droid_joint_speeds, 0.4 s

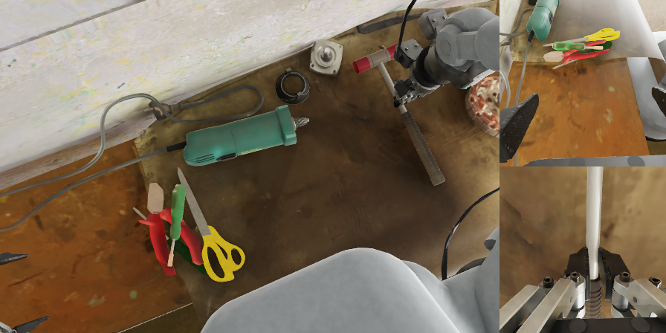R joints 35 29 -125 88 123 -26 3, 352 -396 20, 0 14 -99, 1 -99 -14, 13. L joints 122 1 -49 -91 -45 -32 62, 266 321 191, 0 -78 -63, -100 0 0, 100. Camera 96 29 1292, 19 -8 -98, -39 -92 0

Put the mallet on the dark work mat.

[0.02, 0.03, -0.05, 0.00, 0.02, 0.02, -0.01, 1.00, 0.00, 0.00, 0.00, 0.00, 0.00, 0.00, 0.00, 0.00]
